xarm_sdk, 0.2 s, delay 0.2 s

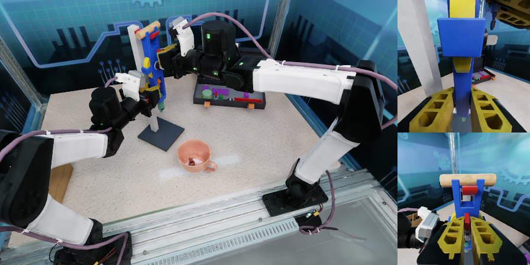R 353 22 371, 71 69 -10, 70 -71 2, 7. L 363 60 259, 70 -71 1, -71 -70 0, 22. Camera -225 73 694, 64 -17 -75, -26 -96 0
right.set_servo_cartesian([352.8, 22.0, 371.1, 170.2, -84.3, 54.1])
right.set_gripper_position(68)
left.set_servo_cartesian([363.3, 60.4, 258.6, -13.1, -89.2, 147.5])
left.set_gripper_position(201)

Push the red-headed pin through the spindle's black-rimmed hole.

right.set_servo_cartesian([355.8, 21.7, 368.7, 171.0, -84.5, 53.2])
right.set_gripper_position(0)
left.set_servo_cartesian([363.1, 60.2, 258.6, -11.3, -89.2, 145.7])
left.set_gripper_position(0)
